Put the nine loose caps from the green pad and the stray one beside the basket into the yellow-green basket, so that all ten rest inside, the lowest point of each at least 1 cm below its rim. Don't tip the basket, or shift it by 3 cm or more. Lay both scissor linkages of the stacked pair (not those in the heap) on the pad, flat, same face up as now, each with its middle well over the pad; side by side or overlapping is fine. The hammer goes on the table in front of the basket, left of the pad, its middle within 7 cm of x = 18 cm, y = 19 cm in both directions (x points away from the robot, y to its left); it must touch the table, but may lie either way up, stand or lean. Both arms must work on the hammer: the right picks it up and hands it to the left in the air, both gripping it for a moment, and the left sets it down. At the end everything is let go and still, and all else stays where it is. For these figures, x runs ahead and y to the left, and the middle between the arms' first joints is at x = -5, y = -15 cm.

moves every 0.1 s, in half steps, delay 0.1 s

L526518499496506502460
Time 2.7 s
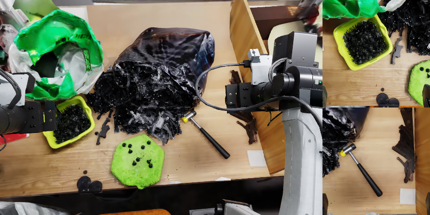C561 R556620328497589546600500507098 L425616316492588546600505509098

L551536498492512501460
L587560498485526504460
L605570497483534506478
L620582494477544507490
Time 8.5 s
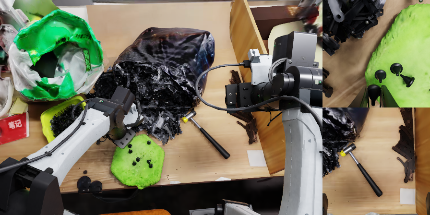C561 R556620328497589546600500507098 L465676321492599511576513436014

L334472536543586529500
L338472539539588531500
L344474543533582528500
L356474545527578523500
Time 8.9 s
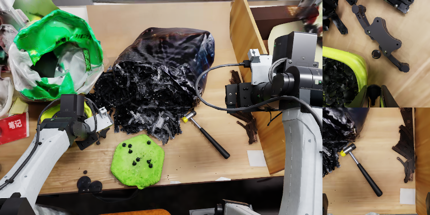C561 R556620328497589546600500507098 L435676326487592536551538422014

L373482547518562514500
L387494551511546507500
L428502560514534504500
L459506559516526504500
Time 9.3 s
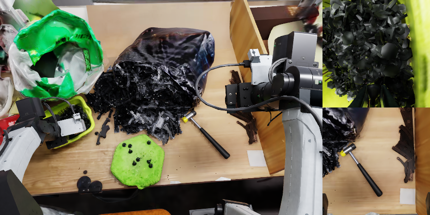C561 R556620328497589546600500507098 L413680328489591541532542415014

L489496543514520502500
L494480532512512499500
L495466528514508500500
L495464526514506500500
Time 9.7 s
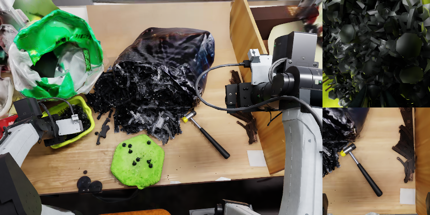C561 R556620328497589546600500507098 L409685331492590543525544414014

L493466525512506499500
L493466523512504499500
L493468523512504501500
L496476516508502501500
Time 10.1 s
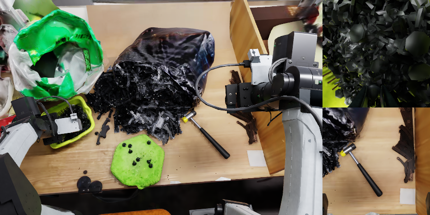C561 R556620328497589546600500507098 L409683333493589546524546414014

L499482510
L497486506
L498490502
L498492500
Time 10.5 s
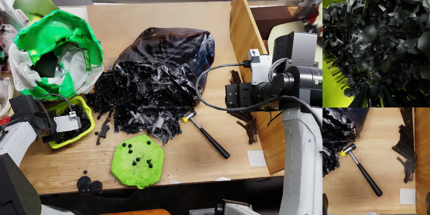C561 R556620328497589546600500507098 L408682334494588548523548415014

L498494500
L500494500
hold
hold
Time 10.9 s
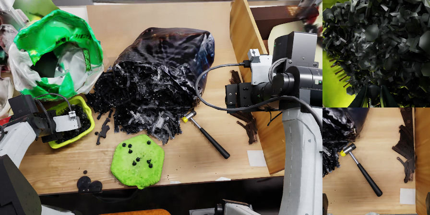C561 R556620328497589546600500507098 L408681335493587549523549416014

hold
hold
L504478486500500500522
L509456473500500500522
L547442463496492500511
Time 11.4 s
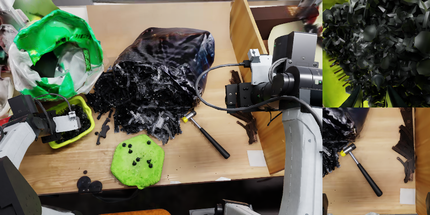C561 R556620328497589546600500507098 L409679333494588548523548415030

L581442462492486497500
L623472467483468492500
L643502471473452489500
L647524471463434485500
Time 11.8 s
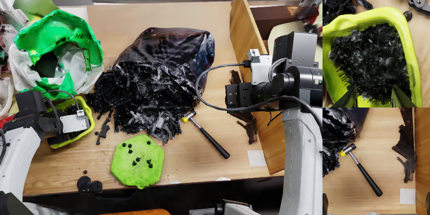C561 R556620328497589546600500507098 L425669327495590543527543414036

L640528475461420487500
L637526484461412487500
L639530483461408487500
L643530483465414490500
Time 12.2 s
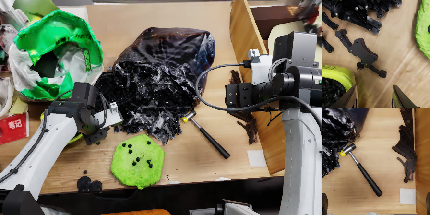C561 R556620328497589546600500507098 L449670324494597522549522416036

L649530482469420492500
L647534482476438495500
L644538479484452496500
L615552480488466499500
